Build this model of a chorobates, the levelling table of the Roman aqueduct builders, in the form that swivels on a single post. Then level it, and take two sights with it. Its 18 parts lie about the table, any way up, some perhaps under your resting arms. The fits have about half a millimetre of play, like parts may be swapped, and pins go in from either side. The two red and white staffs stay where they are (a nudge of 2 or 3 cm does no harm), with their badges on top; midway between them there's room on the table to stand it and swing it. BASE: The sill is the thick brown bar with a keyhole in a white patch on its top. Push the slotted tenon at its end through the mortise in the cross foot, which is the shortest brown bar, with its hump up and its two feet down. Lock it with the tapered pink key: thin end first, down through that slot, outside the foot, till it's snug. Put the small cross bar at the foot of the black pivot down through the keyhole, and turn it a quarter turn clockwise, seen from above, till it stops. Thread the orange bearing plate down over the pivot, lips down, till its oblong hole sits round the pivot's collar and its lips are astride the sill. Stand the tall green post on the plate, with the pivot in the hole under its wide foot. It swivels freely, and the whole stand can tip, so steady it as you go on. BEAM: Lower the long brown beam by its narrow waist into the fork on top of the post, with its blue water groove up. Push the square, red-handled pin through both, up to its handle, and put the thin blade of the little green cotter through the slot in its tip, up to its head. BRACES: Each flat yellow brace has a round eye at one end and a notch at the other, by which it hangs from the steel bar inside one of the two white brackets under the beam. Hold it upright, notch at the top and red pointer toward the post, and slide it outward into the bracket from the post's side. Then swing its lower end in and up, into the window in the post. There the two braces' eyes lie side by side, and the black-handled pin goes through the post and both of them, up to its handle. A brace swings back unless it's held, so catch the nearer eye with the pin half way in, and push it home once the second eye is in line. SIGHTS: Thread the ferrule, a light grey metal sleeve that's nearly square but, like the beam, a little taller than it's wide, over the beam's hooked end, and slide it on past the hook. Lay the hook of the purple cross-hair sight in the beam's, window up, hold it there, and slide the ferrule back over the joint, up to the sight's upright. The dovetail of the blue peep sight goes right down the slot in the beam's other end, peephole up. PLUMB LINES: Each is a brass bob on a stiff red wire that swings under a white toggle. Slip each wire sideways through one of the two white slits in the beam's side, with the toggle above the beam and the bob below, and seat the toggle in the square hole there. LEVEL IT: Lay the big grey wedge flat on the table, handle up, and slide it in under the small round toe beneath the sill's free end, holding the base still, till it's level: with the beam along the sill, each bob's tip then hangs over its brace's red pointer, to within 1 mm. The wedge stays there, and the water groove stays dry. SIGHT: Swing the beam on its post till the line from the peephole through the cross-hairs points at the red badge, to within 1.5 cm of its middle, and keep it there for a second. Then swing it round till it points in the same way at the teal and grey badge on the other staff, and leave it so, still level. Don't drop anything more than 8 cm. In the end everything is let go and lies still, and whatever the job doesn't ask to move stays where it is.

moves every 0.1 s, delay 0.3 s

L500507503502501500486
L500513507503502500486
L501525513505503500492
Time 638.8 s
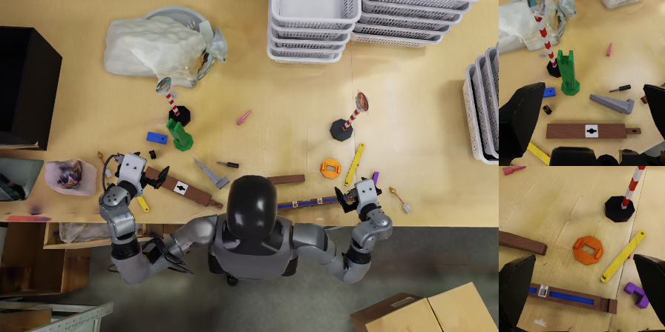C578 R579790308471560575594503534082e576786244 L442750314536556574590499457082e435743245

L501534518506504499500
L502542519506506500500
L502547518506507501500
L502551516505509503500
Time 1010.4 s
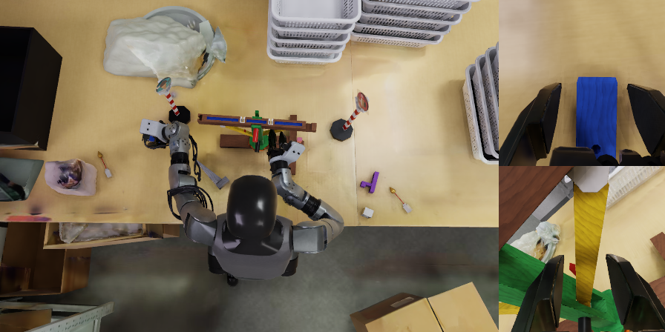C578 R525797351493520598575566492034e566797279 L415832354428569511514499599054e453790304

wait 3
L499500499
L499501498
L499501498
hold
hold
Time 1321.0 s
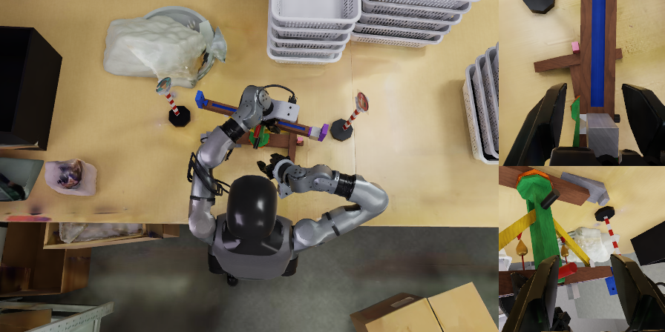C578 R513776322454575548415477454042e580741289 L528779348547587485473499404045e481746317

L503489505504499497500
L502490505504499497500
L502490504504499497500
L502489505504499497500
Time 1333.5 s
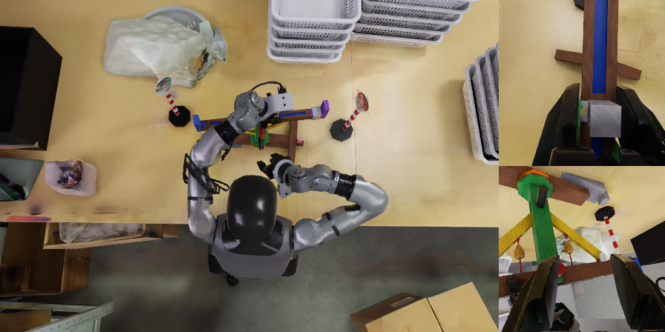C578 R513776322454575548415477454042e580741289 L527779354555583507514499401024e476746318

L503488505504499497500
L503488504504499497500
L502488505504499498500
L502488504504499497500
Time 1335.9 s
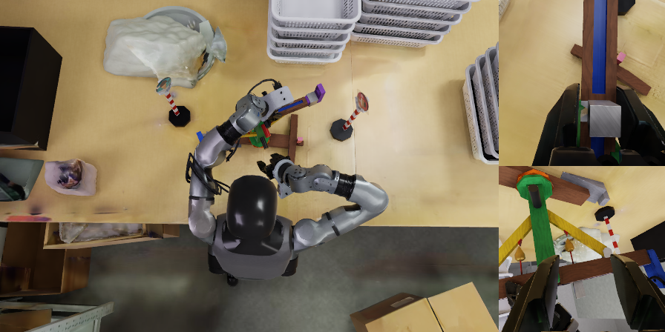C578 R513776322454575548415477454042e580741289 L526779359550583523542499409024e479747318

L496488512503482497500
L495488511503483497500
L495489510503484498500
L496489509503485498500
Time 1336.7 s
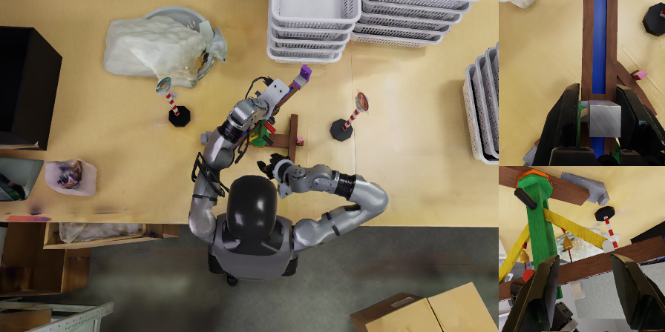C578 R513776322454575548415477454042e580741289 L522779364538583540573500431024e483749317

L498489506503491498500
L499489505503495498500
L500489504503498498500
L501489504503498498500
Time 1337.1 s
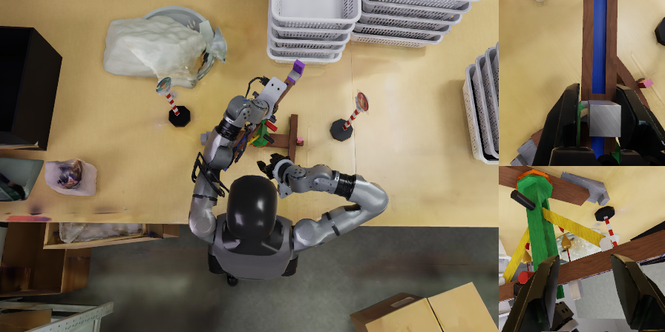C578 R513776322454575548415477454042e580741289 L521779365533583545581500441024e482749318

L500489504503498498500
L500489504503498498500
L501489503503499498500
L501489503503499498500
L501489504503499498500
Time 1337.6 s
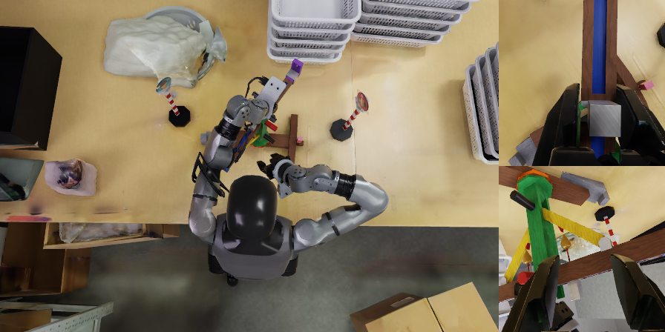C578 R513776322454575548415477454042e580741289 L521779365532583546582500443024e482750318

L501489504503499498500
L500489504503498499500
L500488504503498499500
L500488504504498499500
L501488504504499499500
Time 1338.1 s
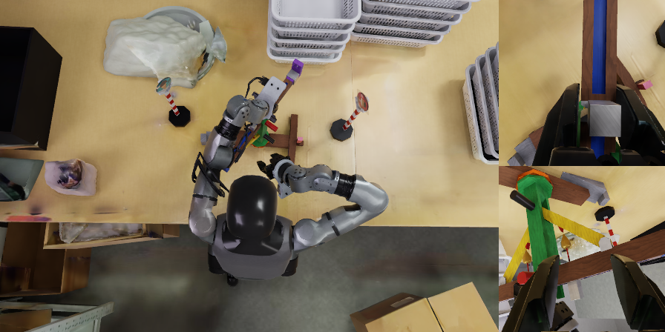C578 R513776322454575548415477454042e580741289 L521779365533583545582499443024e482750318

L501488504504499498500
L500489504504499499500
L501488503504499499500
L500489504504499499500
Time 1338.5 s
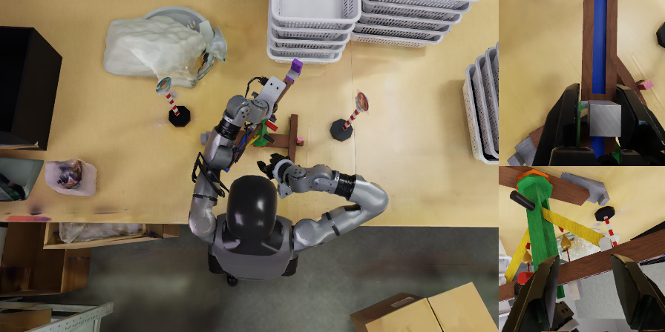C578 R513776322454575548415477454042e580741289 L521779365532583545582499443024e482750318

L500489504503499499500
L501488504503499499500
L500489504503498499500
L500488504504498499500
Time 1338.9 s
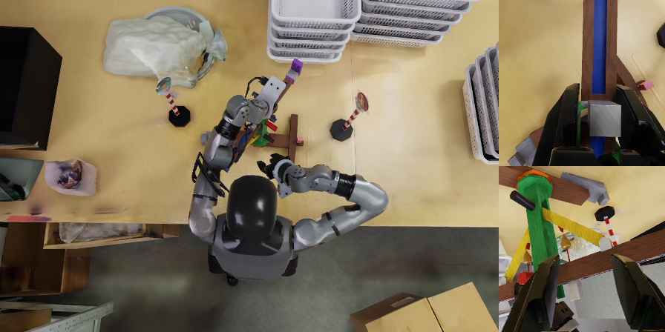C578 R513776322454575548415477454042e580741289 L521779365532583545582499443024e482750318

L501488504504499498500
L501488504504499499500
L501488503504499498500
L500489504504498499500
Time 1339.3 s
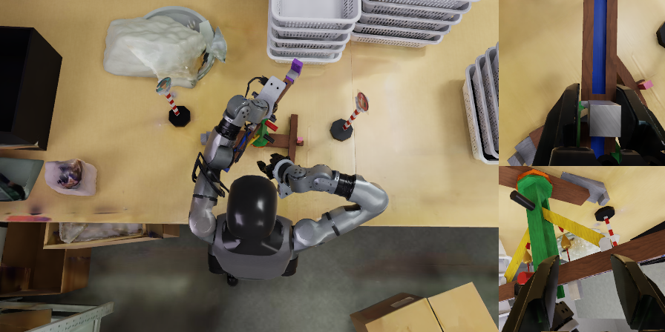C578 R513776322454575548415477454042e580741289 L521779365532583545582499443024e483749318

L500489504503499498500
L500489503503499499500
L500489504503498499500
L501488504504498499500
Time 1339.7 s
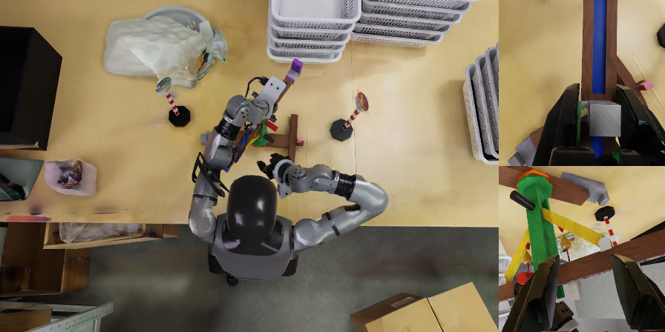C578 R513776322454575548415477454042e580741289 L521779365532583546582499443024e482750318

L501488504503499499500
L501488503504499499500
L500489504504499499500
L501488504504499498500
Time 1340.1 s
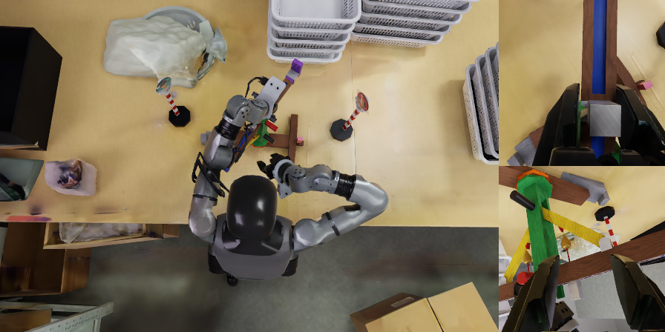C578 R513776322454575548415477454042e580741289 L521779365532583545582499443024e482750318

L501489503503499498500
L500489504503498499500
L500489504503498499518
L500489504503498499518
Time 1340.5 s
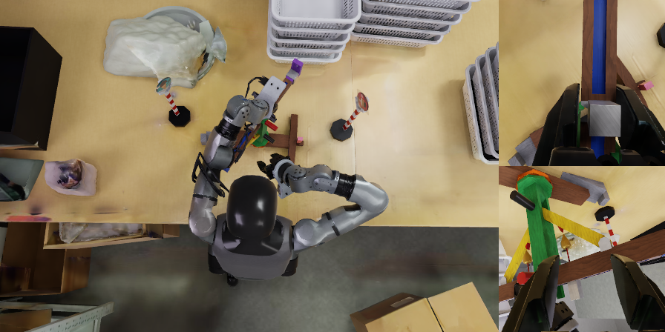C578 R513776322454575548415477454042e580741289 L521779365532583546582499443024e483750318

L500489503504499499511
L500489503504499499500
L501489503503499499500
L501489503503499499500
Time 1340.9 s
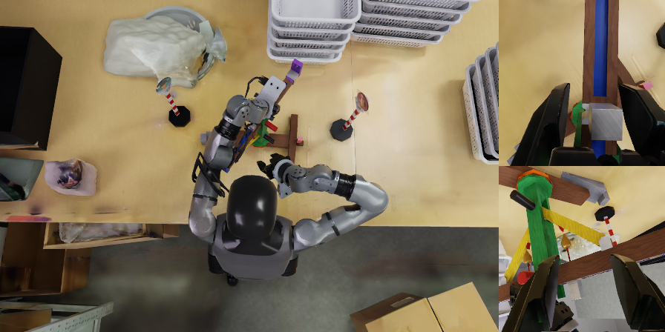C578 R513776322454575548415477454042e580741289 L520779365532583546583499444041e483749318

L499490504503499499500
L500490503503499499500
L500490503503499499500
L499490504503498499500
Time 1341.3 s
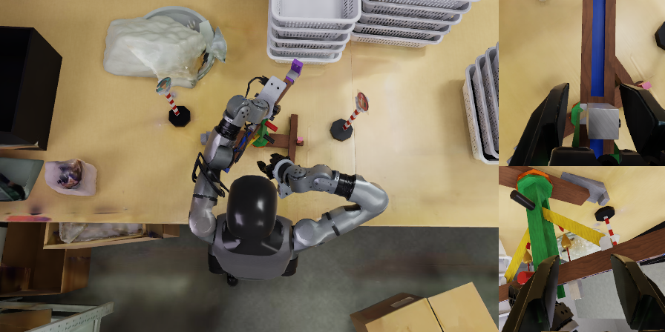C578 R513776322454575548415477454042e580741289 L521779365533583545582499443042e483749318

L499490504503499499500
L499490504503499499500
L499490504503498499500
L498489504504498500500
L499489504504498499500
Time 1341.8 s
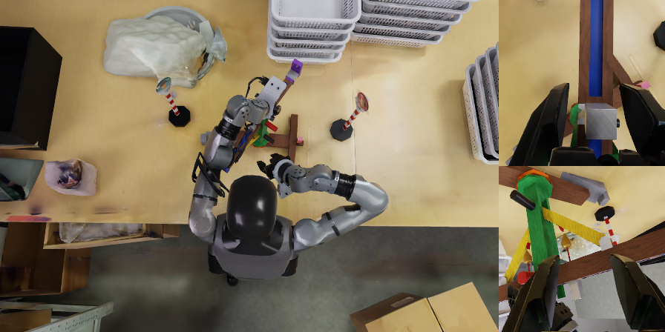C578 R513776322454575548415477454042e580741289 L521779365534583545582498443042e483749318

L499490504503499499500
L501490503503499499500
L499489504503499499500
L499489504503498499500
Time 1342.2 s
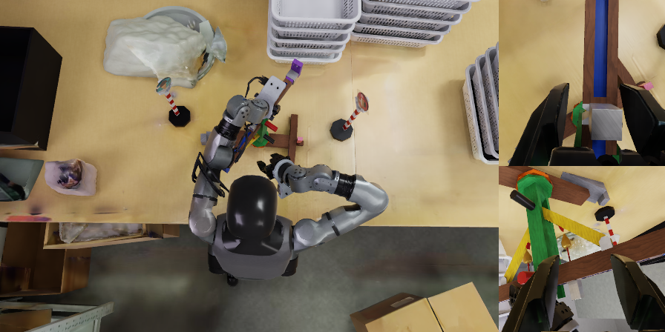C578 R513776322454575548415477454042e580741289 L521779365532583546582499443042e482750318

L499489504503498499500
L498489504504498500500
L499489504504498499500
L500489503503499499500
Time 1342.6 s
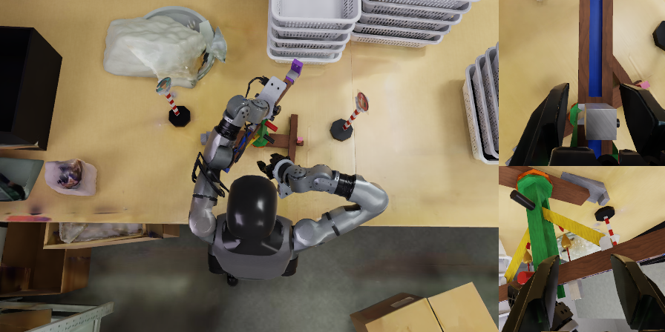C578 R513776322454575548415477454042e580741289 L521779365534583545582498442042e482749318

L501490503503499499500
L500490503503499499500
L499483504504498496500
L499476505505498492500
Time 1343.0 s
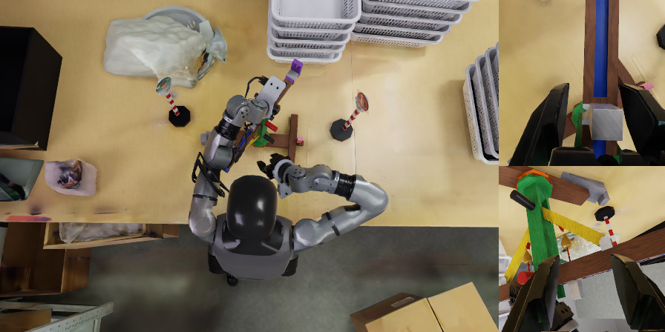C578 R513776322454575548415477454042e580741289 L521779365533583546582499443042e482750318

L499463504506498486500
L498455505506498482500
L492454506506497482500
L485458509506495485500
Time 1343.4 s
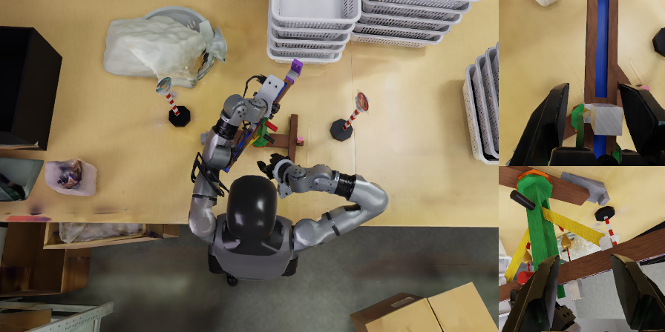C578 R513776322454575548415477454042e580741289 L520776366536580548583496444042e481750318

R502496505498503500500 L476464511505492490500
R503492510496506500500 L468469514504490495500
R506486515494512501500 L461472515503488497500
R509483517492516502500 L457477517502487500500
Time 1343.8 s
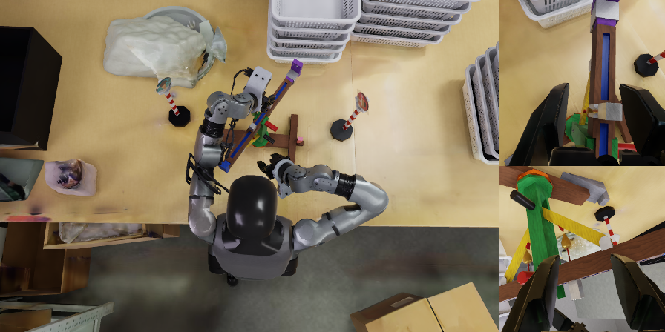C578 R513776322454575548414477454042e580741289 L516765369547571553584484448042e475748318

R510478519490522503500 L464487517506494497500
R510476520489527505500 L471495518511500495500
R506474522487530505500 L475497513516506493500
R503474523486532505500 L475492508519507492500e454525493
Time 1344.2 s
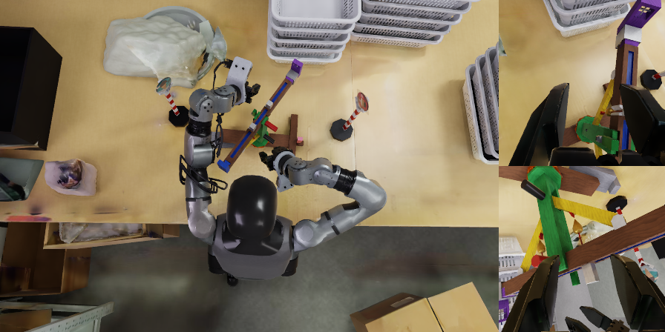C578 R516771328461577551409474468042e578739291 L504758373544568558588480457042e469743316

R495476526486532505500 L474490497519505493500e451526486
R492478528486533504500 L480491486517506493500
R487488526487529503500e459479514 L483488475516506493500
R487494523489527502500e459480508 L479482471516504493500
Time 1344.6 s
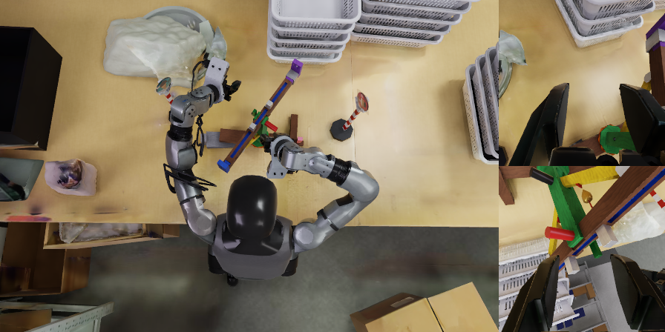C578 R516761336475582552405468504042e571734296 L490763378548558565586481453042e456752315

R490502518491521501500 L478480466515504493500
R489508513492517500500 L476478466515504494500
R492507509495513500500 L477476467516505493500
R492504506498510500500e482491498 L479478469515506493500
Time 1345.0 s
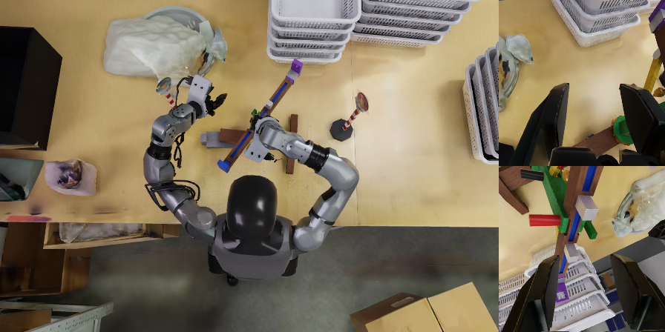C578 R510757344489588546412469537042e557728302 L481767369554549568583483447042e440761305

R494504504499508500500e486490495 L478475473517507493500e486514466
R495505503498507500500 L476471477519506495500e492519473
R498505503498505501500 L470473478519504497500
R499501502 L467481476517503499500
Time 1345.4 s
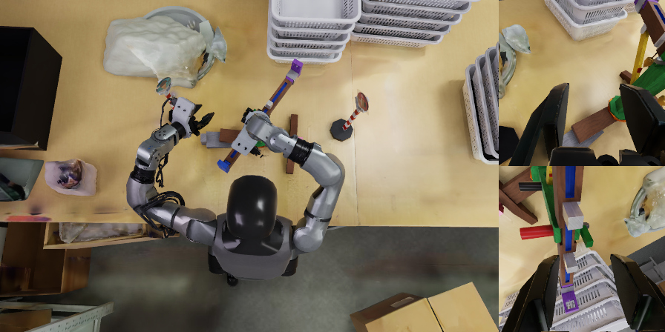C578 R506759347496591542418473550042e549727304 L473770356562541566577480440042e430766290

R501498501e498492494 L467487473516501501500
Re497491493 L468489473515500503500
L473489477514498505500
R502500502 L478491481511497506500
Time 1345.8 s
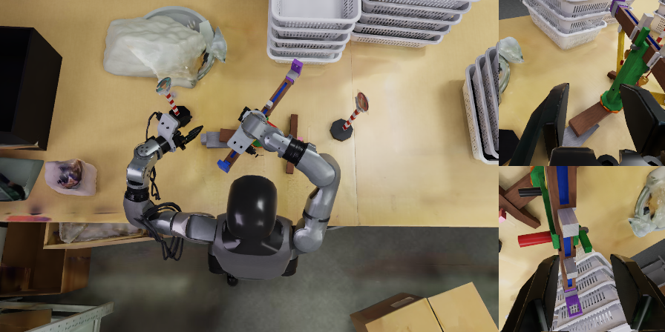C578 R505761347497591540421474555042e546725303 L465769346571529565570483431042e428774279

R501498502 L484492486509496505500
R501497501 L486494489507496505500
R500498501e497493494 L489494492506496504500
R501498501e497493493 L489495494505497504500
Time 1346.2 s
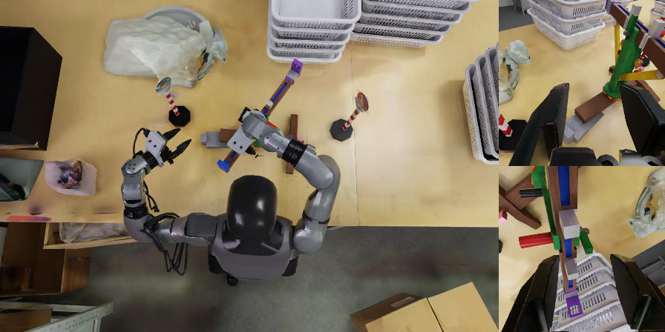C578 R505761347498592540421474555042e546723301 L457770337571525566570491429042e429779270

R501498501 L492494498504497503500
R502500501 L493493501504497502500
R501498502 L495493502504497501500
R500498501 L495494502503498501500
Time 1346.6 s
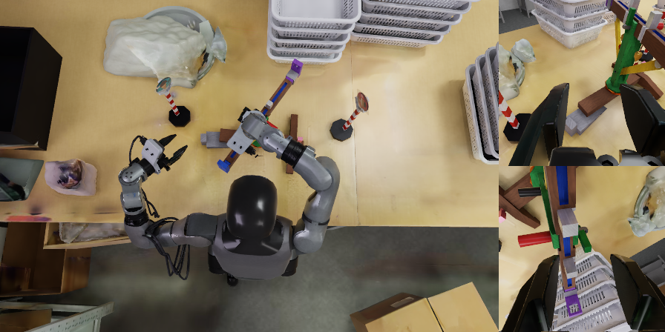C578 R505761347497592540421474555042e545722300 L455770333569525568571495430042e429781266

R501497501 L495494503503498502500
R501497501 L495494503503498502500
R501498501 L495494503503497502500
R501497501 L495494503503497501500
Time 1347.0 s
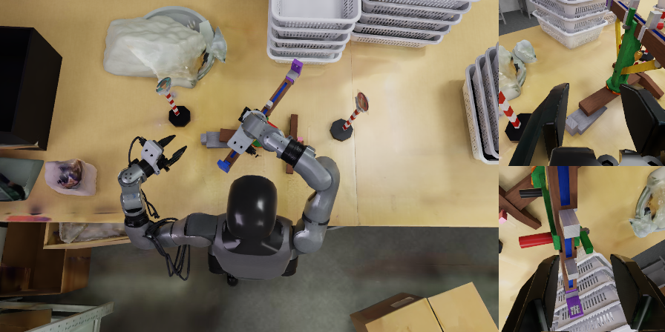C578 R505762347497592540421474555042e545722300 L455770333569524568571496430042e430781266

R501497501 L495495503502497501500
R501497501 L495495503502497501500
R501497501 L495495503502497501500
R500497501 L495494503503497501500
R501498501 L495494503503498502500
R501498501 L495494503503498502500
L495494503503497501500
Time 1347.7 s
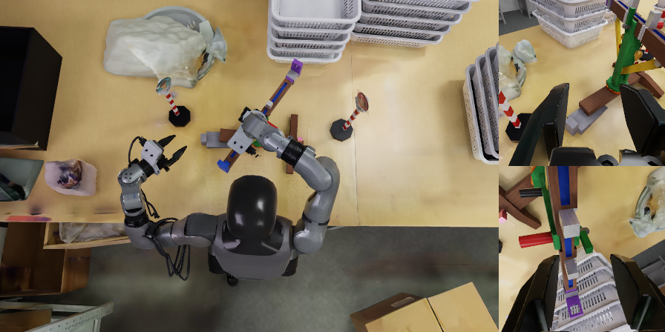C578 R505761347497592540421474555042e545722300 L455770333569525568571496430042e430781266

L495494503502497501500
L495495503502497501500
L495495503502497501500
L495494503503497502500
L495494503503497502500
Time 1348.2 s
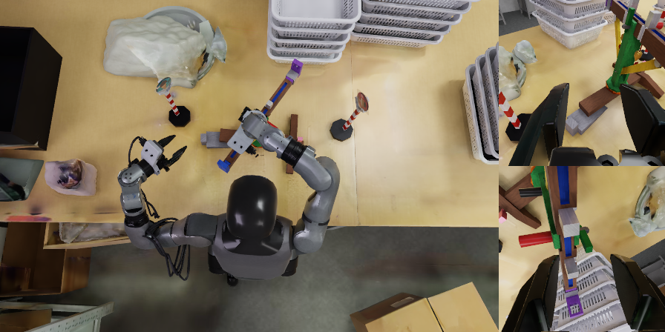C578 R505761347497592540421474555042e545722300 L455770333569525568571496430042e430781266

R501507500499500497500 L495494503503498502500
R501515500498500494500 L495494503503498501500
R502527500496501489500 L495494503503497501500
R503536500494501486500 L495494503503497501500
R504533500495501487500 L495495503502497501500
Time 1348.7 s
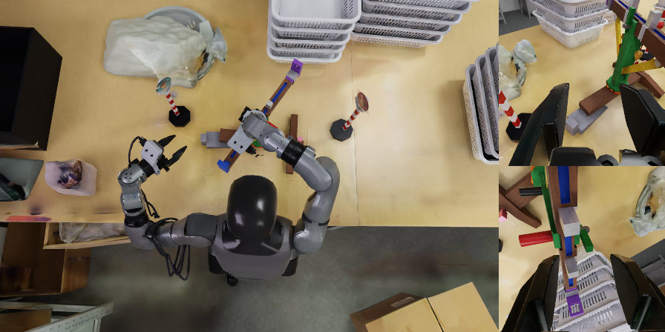C578 R505762347499592540421475555042e544722300 L455770333569525568571496430042e430781266

R504526502496501490500e483506504 L495495503502497501500
R503519501497501492500e485503501 L495495503502497501500
R501516500496501494500 L495494503503497501500
R502512501497501496500 L495494503503498501500
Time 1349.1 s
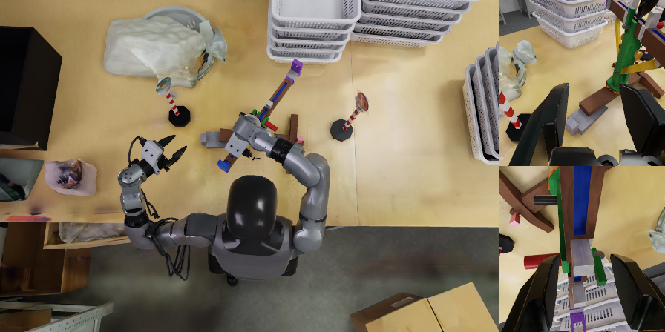C578 R505773346511593534418490556042e539725303 L455770333569525568571496430042e430781266

R502510501498501497500 L495494503503498501500
R502507500 L495494503503498501500
R502504500 L495495503502497501500
R502502500 L495495503502497501500
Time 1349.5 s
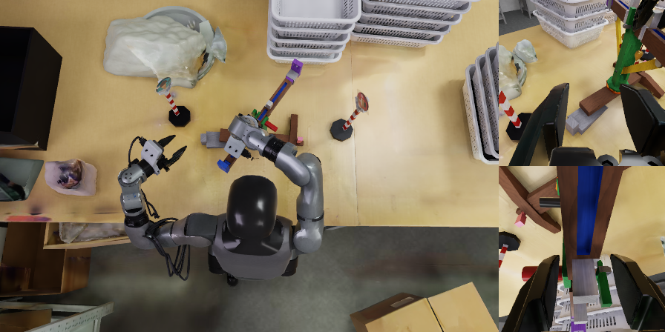C578 R506778347518593531418497557042e535726303 L455770333569525568571496430042e430781266

R501502500 L495495503502497501500
R501502500 L495494503503497501500
R501502500 L495494503503497501500
R501502500 L495494503503497501500
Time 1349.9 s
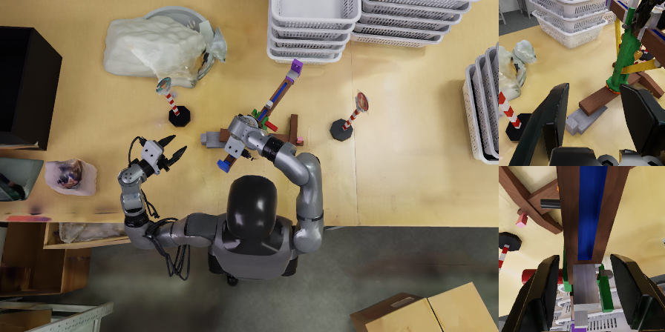C578 R506779347518593531418498557042e535727304 L455770333569525568571496430042e430781266

R501502500 L495494503503497502500
R501502500 L495494503503498502500
R502502500 L496496502
R502502500 L497496502
L497497502
L497497502
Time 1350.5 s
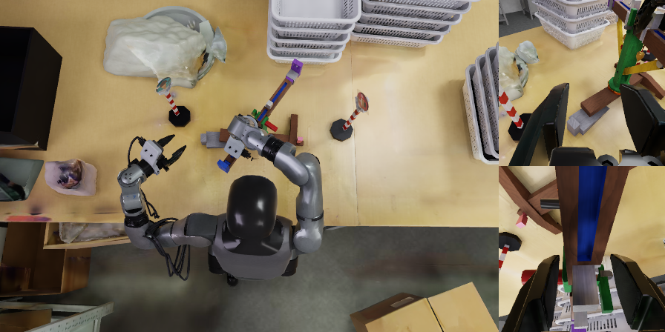C578 R506779347519593530418498557042e534727304 L454769333568524569572497430042e430781266

L497497502
L497497502
L496497502
L496497502
L497497502
L497497502
L498497502
L498498501
L498498501
L498497501
L497498501
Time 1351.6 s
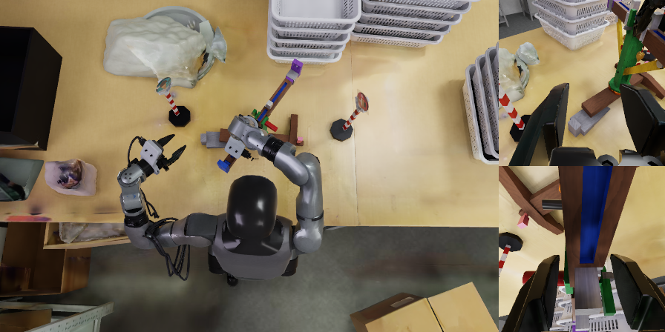C578 R506779347519593530418499557042e534727304 L454769333568524569572498430042e429781266

L497498501
L497497502
R500500500500500500495 L497497502
R500500500500500500495 L498498501
R500500500500500500495 L498498501
R500500500500500500495 L498497501
R500500500500500500495 L497497501
R500500500500500500495 L497498501
R500499500500500500495 L497498502
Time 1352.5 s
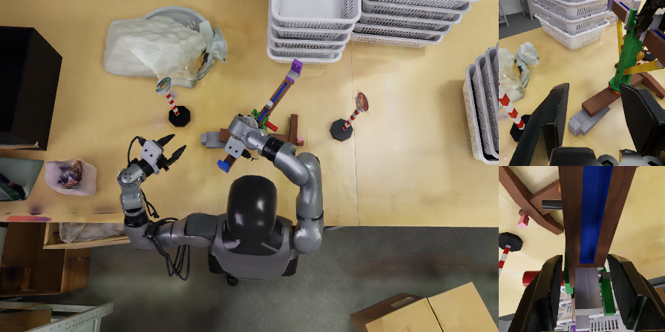C578 R506779347519593530418499557036e534727304 L454769333568524569572498430042e429781266

R500500500500500500495 L498498502
R500500500500500500495 L498498501
R500500500500500500495 L498498501
R500499500500500500495 L498498501
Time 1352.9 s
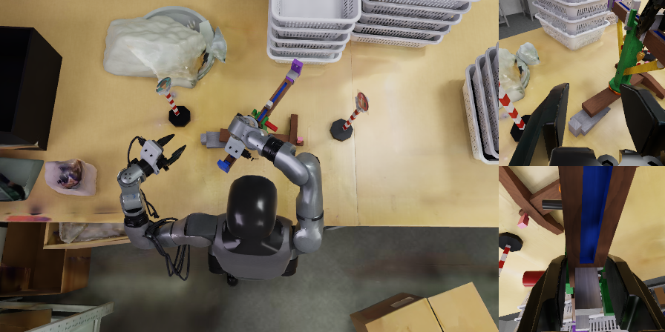C578 R506779347519593530418499557029e534727304 L454769333568524569572498430042e429781266

R499499501500500500495 L497498501
R499500501500500500495 L497498501
R499500501500499501495 L497498502
R499500500500499500508 L497498502
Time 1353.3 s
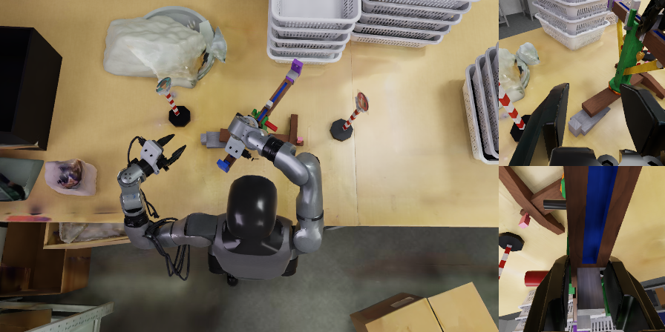C578 R506779347520593530418499557025e535727304 L454769333568524569572498430042e429781266

L498498501
L498498501
L498498501
L497498501
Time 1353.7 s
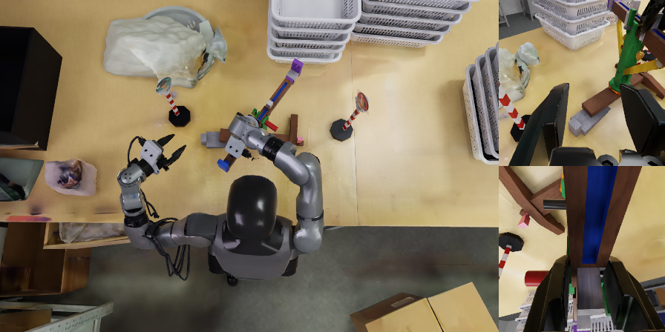C578 R506779347520594529418499557024e535727304 L454769333568524569572498430042e429781266

L497498501
L497498502
L498498501
L498498501
L498498501
L498498501
L498498501
L498498501
L498498501
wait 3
R500500499500496501500
R501500498500492501500
R502500498500488500500
R502500498500487500500
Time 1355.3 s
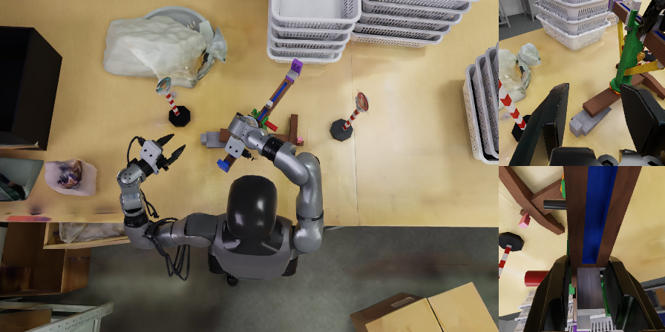C578 R506779347520594529418499557024e535727304 L454768333568524570572499431042e429781266

R503500498501486500500
R503500498501486500500
R503500498500486499500e508495496
R502500498500486499500e508496497
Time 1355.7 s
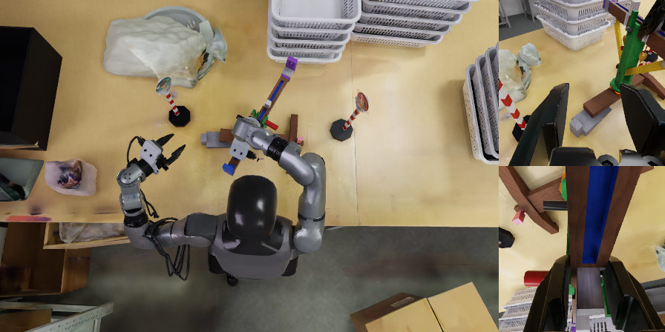C578 R507779346515594531411499546024e538726304 L454768333568524570572499431042e429781266

R503500498500486500500
R504500498500485500500
R504500498500484500500
R504500498500483500500
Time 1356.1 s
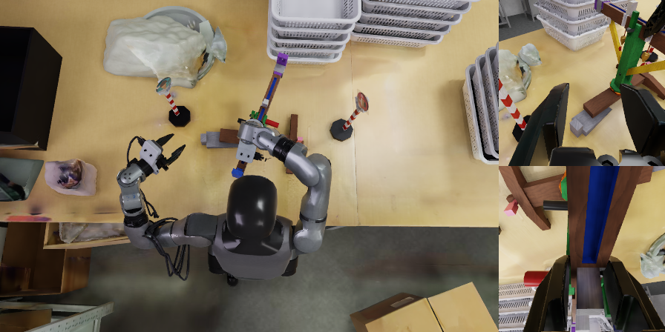C578 R508779345510594533405499531024e541725303 L454768333568524570572499431042e429781266

R503500498500483500500
R503500498500482500500
R503500498500482500500
R504500499500482501500
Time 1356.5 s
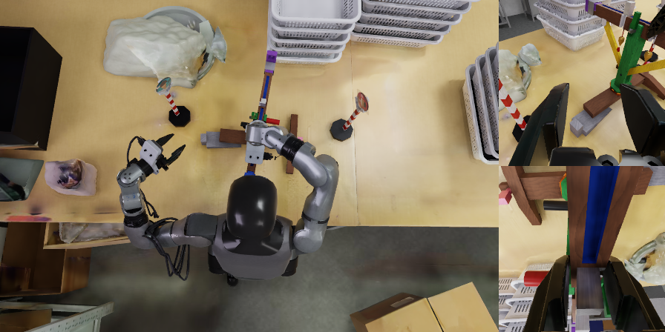C578 R510779345503594534401499513024e545725303 L454768333568524570572499431042e429781266

R503500499500481501500
R503500499500481501500
R503500499500481500500
R503500499500480500500
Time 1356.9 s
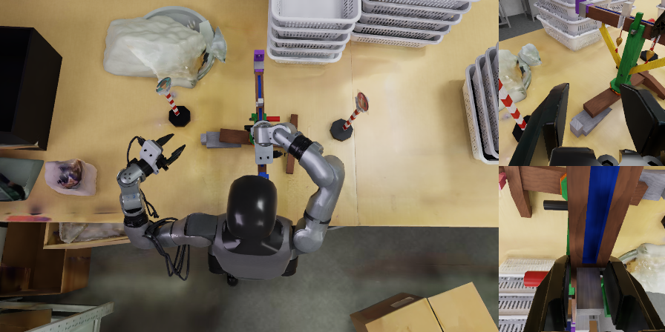C578 R511779344496594534400499492024e549725303 L454768333568524570572499431042e429781266

R503500499500480500500
R503500499500480500500
R503500499499481500500
R503500500499481500500
